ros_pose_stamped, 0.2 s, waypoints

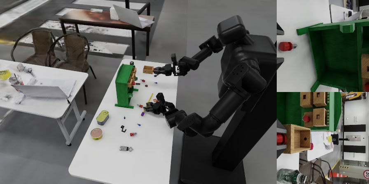R 473 -173 201, 97 5 -22, 6 -100 1, 20. L 489 56 34, 90 -26 -36, -28 -96 0, 39. Camera 330 950 1042, 17 -70 -69, -97 -24 0
right_pose: {position: {x: 0.4732, y: -0.1731, z: 0.2008}, orientation: {x: -0.780, y: -0.025, z: -0.625, w: 0.014}}
right_gripper: {position: 0.0200}
left_pose: {position: {x: 0.4886, y: 0.0564, z: 0.0337}, orientation: {x: 0.817, y: -0.116, z: 0.560, w: 0.080}}
left_gripper: {position: 0.0391}

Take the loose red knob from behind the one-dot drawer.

right_pose: {position: {x: 0.4732, y: -0.1730, z: 0.2008}, orientation: {x: -0.780, y: -0.025, z: -0.625, w: 0.014}}
right_gripper: {position: 0.0092}
left_pose: {position: {x: 0.5009, y: 0.0524, z: 0.0274}, orientation: {x: 0.816, y: -0.110, z: 0.563, w: 0.074}}
left_gripper: {position: 0.0397}
